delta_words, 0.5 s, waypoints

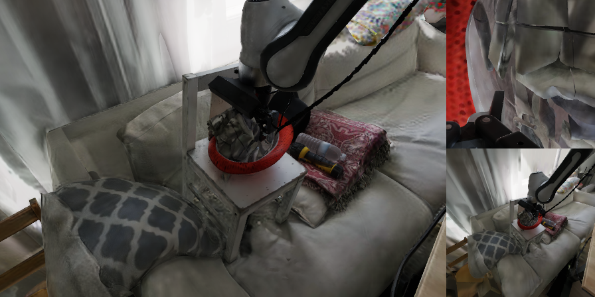R 49 484 596, -6 100 5, -63 -8 78, 80. Camera 828, -4 67 74, 100 6 0

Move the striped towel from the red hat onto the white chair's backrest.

R left 10 down 13 away 7 close 62
